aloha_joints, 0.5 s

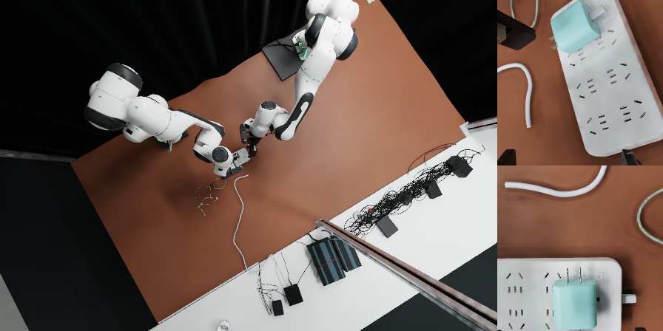R joints 22 -5 10 -153 0 149 35, 359 -311 122, 2 -1 -100, -6 -100 0, 88. L joints -44 43 -17 -96 68 171 1, 368 -173 109, 32 -50 -80, -79 32 -52, 73. Camera 498 -252 1343, -5 3 -100, 52 86 0
[-0.764, 0.749, -0.303, -1.683, 1.182, 2.976, 0.021, 0.83, 0.379, -0.087, 0.182, -2.667, 0.006, 2.607, 0.619, 1.00]

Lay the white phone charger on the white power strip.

[-0.731, 0.694, -0.343, -1.750, 1.131, 2.941, 0.080, 1.00, 0.379, -0.126, 0.184, -2.669, 0.058, 2.545, 0.567, 1.00]
